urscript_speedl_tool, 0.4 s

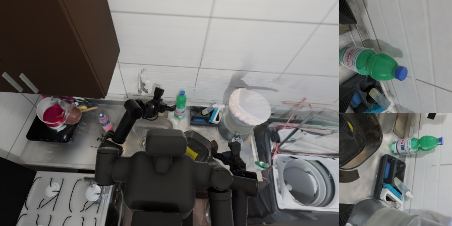R 327 1081 434, -18 58 79, 98 2 20, 103. L 23 1071 733, 51 61 61, 83 -14 -55, 103. Camera 1452, 2 85 52, 100 -2 0

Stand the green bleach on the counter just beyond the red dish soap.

speedl(in_tool([0.000, 0.000, 0.000, 0.00, 0.00, 0.00]), a=5) # right
rq_move(0) # right
speedl(in_tool([0.033, 0.057, 0.038, -0.11, -0.25, 0.44]), a=5) # left
rq_move(0) # left
